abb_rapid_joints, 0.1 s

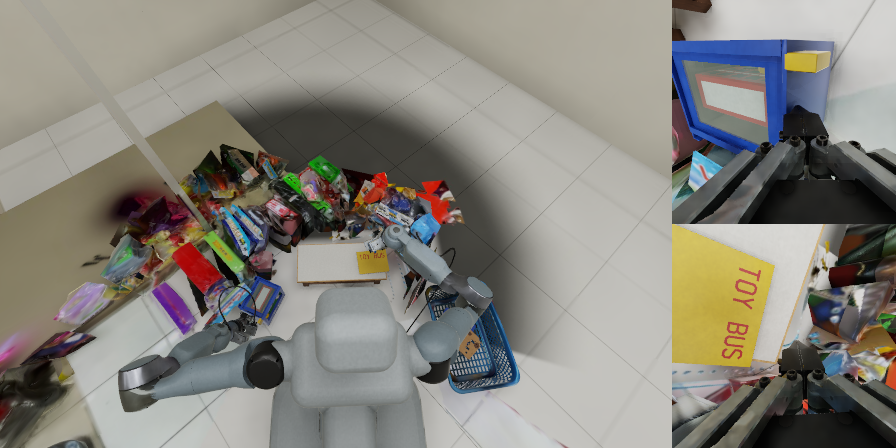R joints -18 50 -32 86 -31 -14 -58, 567 -160 224, 37 17 -91, 83 38 41, 0. L joints 117 -11 -22 -101 32 0 2, 250 417 130, 45 -20 -87, -79 37 -49, 0. Camera -85 35 1647, 47 -1 -88, -3 -100 -1
T_ROB_R: MoveAbsJ [-17.8,49.9,-32.4,85.8,-31.2,-13.9,-58.5], vmax, fine, tool0;
T_ROB_R: g_MoveTo 0.0;
T_ROB_L: MoveAbsJ [117.1,-10.8,-22.1,-100.5,32.3,-0.1,2.1], vmax, fine, tool0;
T_ROB_L: g_MoveTo 0.0;

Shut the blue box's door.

T_ROB_L: MoveAbsJ [116.7,-11.1,-21.9,-100.7,32.6,-0.3,2.1], vmax, fine, tool0;
T_ROB_L: g_MoveTo 0.6;
